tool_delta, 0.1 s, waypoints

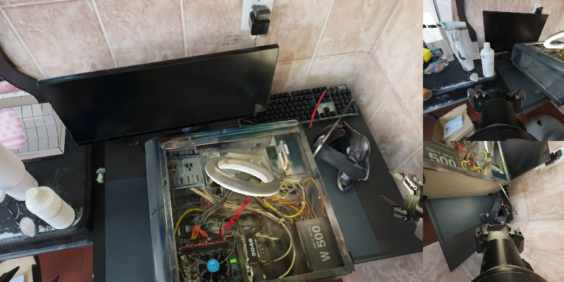R 459 793 337, -14 66 74, 16 -72 68, 67. L -415 834 132, 17 58 80, 98 0 -20, 102. Camera 984, 0 86 51, 100 0 0

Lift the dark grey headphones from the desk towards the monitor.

R503502511499500501507
